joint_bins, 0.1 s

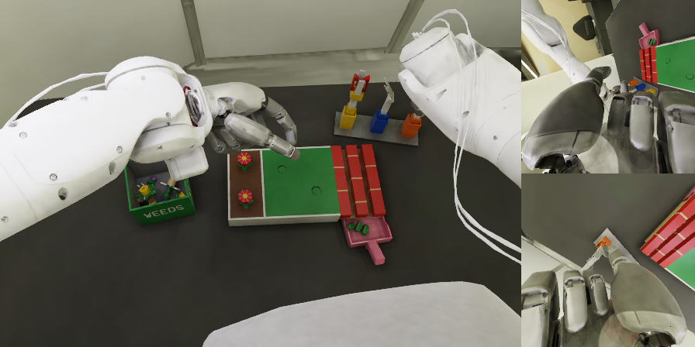R joints 92 -13 -29 30 -93 37 -9, 651 -282 116, -12 -46 -88, -97 24 1, 27, tips -50 -72 197, -46 -106 197, -28 -73 100, -8 -77 94, 10 -85 84. L joints 112 -43 -23 93 -18 18 -19, 463 16 272, -40 -71 -58, 84 -3 -54, 32, tips -51 72 195, -49 112 193, -28 77 99, -7 79 94, 11 86 83. Camera 174 71 766, 45 -2 -89, -4 -100 0

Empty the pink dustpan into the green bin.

134 126 129 134 129 133 127 80 128 128 128 128 128 128 128 128 128 128 128 128 128 128 128 128 128 128 128 128 128 128 93 128 128 128 128 128 128 128 128 128 128 128 128 128 128 128
